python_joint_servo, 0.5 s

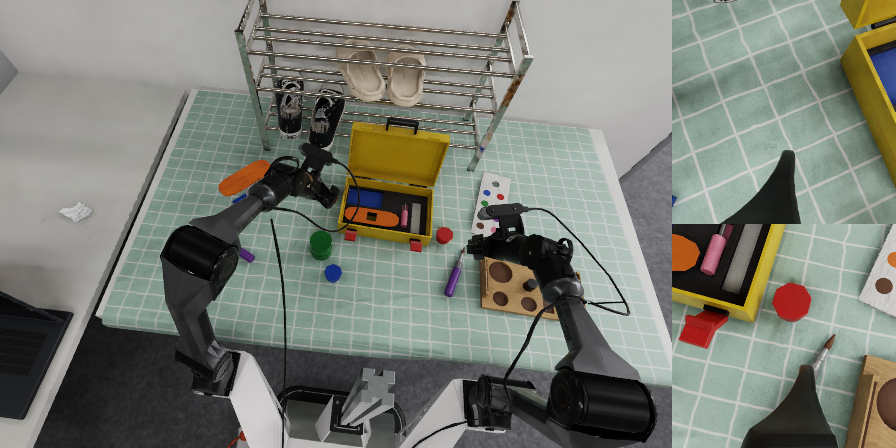R joints -1 76 -48 15 37 -25, 318 -276 147, 52 12 -85, 24 -97 1, 56. L joints -20 105 -75 -5 30 6, 440 125 113, 50 -22 -84, -41 -91 -1, 78. Camera -117 40 910, 50 3 -87, 11 -99 3
right.servo_j([-0.024, 1.320, -0.834, 0.259, 0.641, -0.435])
right.gripper.move(0.056)
left.servo_j([-0.351, 1.829, -1.312, -0.086, 0.520, 0.103])
left.gripper.move(0.078)

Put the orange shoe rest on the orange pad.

left.servo_j([-0.063, 1.785, -1.332, -0.412, 0.709, 0.734])
